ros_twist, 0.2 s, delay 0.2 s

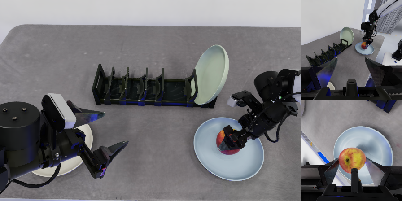R 278 -215 51, -7 43 -90, 54 -74 -40, 75. L 221 87 211, 56 -71 -42, -78 -62 1, 85. Camera -21 0 622, 61 1 -79, 2 -100 0

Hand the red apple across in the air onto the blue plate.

right_twist: {linear: {x: 0.001, y: -0.005, z: -0.030}, angular: {x: 0.00, y: 0.00, z: 0.00}}
right_gripper: {position: 0.034}
left_twist: {linear: {x: -0.002, y: 0.001, z: 0.000}, angular: {x: 0.00, y: 0.00, z: 0.00}}
left_gripper: {position: 0.085}
